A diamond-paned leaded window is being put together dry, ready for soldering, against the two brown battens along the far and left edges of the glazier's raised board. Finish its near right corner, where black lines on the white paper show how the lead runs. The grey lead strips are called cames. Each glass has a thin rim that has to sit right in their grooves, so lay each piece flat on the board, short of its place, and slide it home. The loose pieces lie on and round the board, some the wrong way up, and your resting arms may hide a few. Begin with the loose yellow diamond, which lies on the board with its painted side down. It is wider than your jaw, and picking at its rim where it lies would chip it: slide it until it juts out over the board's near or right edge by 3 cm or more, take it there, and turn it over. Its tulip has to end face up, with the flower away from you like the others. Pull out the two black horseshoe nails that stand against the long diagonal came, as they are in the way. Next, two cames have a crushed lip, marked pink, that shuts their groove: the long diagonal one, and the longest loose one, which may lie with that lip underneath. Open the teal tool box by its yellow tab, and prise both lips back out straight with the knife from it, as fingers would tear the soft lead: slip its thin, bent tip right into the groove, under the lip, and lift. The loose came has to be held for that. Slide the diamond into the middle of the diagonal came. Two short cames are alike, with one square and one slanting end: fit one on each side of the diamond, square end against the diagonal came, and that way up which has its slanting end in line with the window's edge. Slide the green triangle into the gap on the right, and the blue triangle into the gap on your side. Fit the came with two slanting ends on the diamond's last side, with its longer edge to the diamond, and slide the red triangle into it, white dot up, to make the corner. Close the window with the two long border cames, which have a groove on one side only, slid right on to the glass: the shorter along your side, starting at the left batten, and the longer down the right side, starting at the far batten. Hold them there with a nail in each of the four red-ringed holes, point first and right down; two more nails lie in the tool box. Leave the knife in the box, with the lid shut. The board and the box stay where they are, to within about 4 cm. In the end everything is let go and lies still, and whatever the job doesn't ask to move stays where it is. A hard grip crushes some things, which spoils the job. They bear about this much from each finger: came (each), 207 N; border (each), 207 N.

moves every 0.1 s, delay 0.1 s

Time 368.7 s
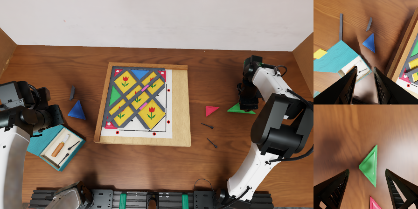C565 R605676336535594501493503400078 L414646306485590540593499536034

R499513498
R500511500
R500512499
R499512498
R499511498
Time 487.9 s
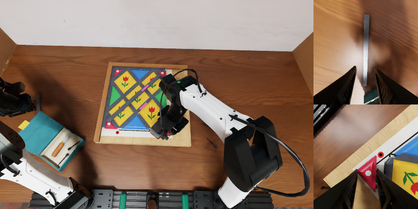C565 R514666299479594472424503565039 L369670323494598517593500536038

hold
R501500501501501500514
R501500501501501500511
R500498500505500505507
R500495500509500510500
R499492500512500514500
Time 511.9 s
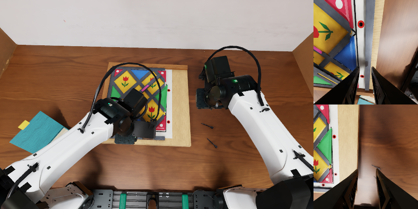C565 R548647321498594534600501503038 L480660292506599508497508400024

L478501489498500502493
L469500486497500503489
L466500485497500504492
L468500485497501504493
L471501487497502504500
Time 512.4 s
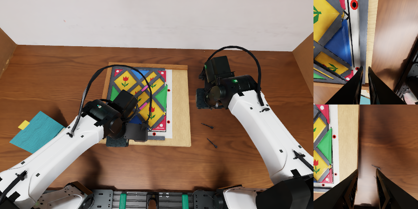C565 R548647321498594534600501503038 L471660289503600505499505400008

L476501489498502503500
L481506492496502504496
L484509493495502505500
L487511494494502505500
L490513495493502505500
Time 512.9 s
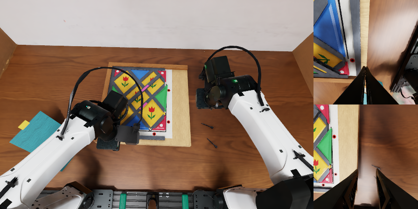C565 R548647321498594534600501503038 L464660286500600502499502400000

L492514496493501505500
L493514497493501505500
L494513497494501504500
L494512498494501504500
L495508499496500503500
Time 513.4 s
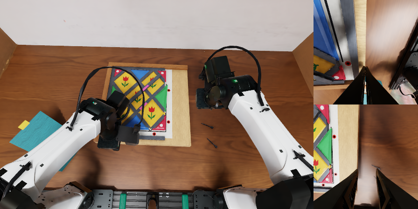C565 R548647321498594534600501503038 L463664286496600494498494400000

L495506499497500502500
L496503500
L496502499
L496502499
L497502499
L497502499
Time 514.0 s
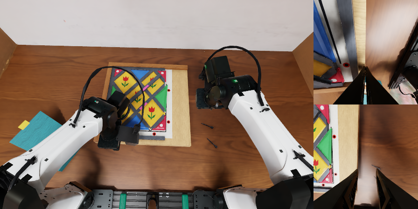C565 R548647321498594534600501503038 L463665286495600492498491400000

L498502499
L498501499
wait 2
L499501504502500500500
L498501509504500499500
L498501513505500498500
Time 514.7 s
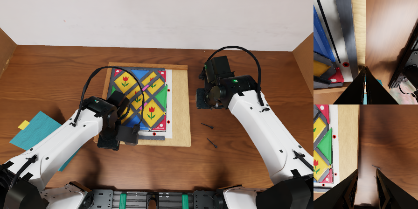C565 R548647321498594534600501503038 L462666286494599491498491400000

L498501515506500498500
L499500515506501497500
L499500515506501497500
L500500510504501498500
L500500509504501498500
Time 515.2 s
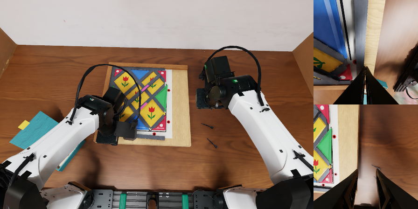C565 R548647321498594534600501503038 L461666291497600498498498400000

L500500510504501498500
L500500511504500498500
L500500510504500498500
L501500511504500498500
L501500511504500498500
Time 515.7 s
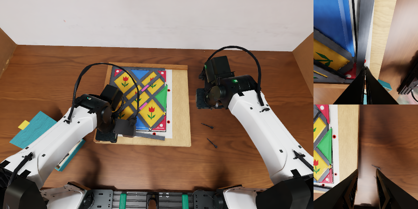C565 R548647321498594534600501503038 L460666295499600502498502400000

L501500509504500498500
L501500507503500498500
L501500505
L502500504
L502500504
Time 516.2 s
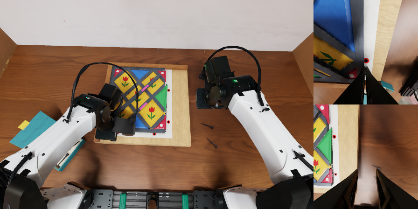C565 R548647321498594534600501503038 L460666296500600504497504400000

L501500505
L501500504
L501499504
L501499504
L501499504
R489505491498500501492 L501498499
R478509482496501502492 L500498495
